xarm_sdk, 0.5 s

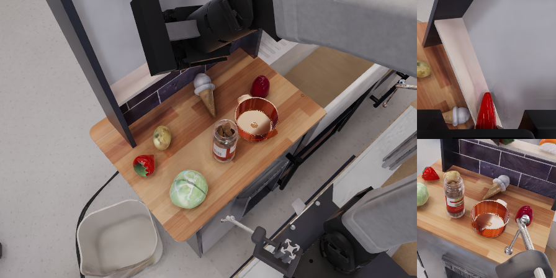R 389 -23 250, 61 19 -77, 78 -32 54, 32. Camera 79 217 679, 34 -30 -89, -65 -76 1
arm.set_servo_cartesian([389.1, -22.9, 249.8, 144.9, -19.9, 81.3])
arm.set_gripper_position(362)

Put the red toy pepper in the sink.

arm.set_servo_cartesian([379.1, -35.9, 272.8, 146.3, -19.8, 81.0])
arm.set_gripper_position(3)
